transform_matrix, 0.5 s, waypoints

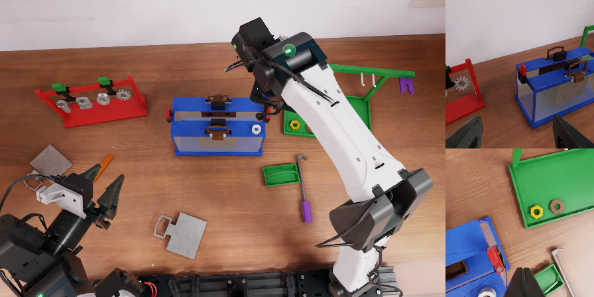R 403 -116 231, 34 -28 -90, -41 -90 13, 0. L 232 251 249, 88 -43 -20, -44 -90 -1, 50. Camera 72 27 797, 35 -1 -94, -4 -100 0
right matrix: 0.845 -0.412 0.341 0.403 -0.326 -0.902 -0.282 -0.116 0.424 0.126 -0.897 0.231; gripper: 0.000
left matrix: 0.177 -0.439 0.881 0.232 -0.101 -0.899 -0.427 0.251 0.979 -0.014 -0.203 0.249; gripper: 0.050

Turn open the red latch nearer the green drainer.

right matrix: 0.616 -0.672 0.410 0.423 -0.544 -0.740 -0.395 -0.082 0.569 0.020 -0.822 0.209
left matrix: 0.176 -0.438 0.882 0.232 -0.102 -0.899 -0.426 0.251 0.979 -0.016 -0.203 0.249
